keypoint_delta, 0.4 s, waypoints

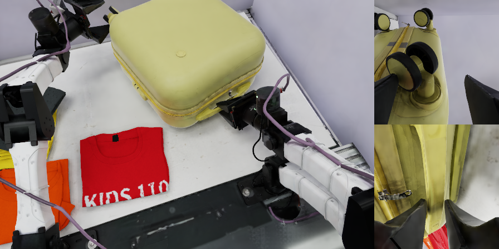R 108 644 427, -40 52 76, 31 85 -42, 22. L -272 513 704, 60 -3 80, -1 -100 -3, 91. Camera 719, -1 87 49, 100 1 0

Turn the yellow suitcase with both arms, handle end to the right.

R499499501511516494497478513 L512521518497503505498512496
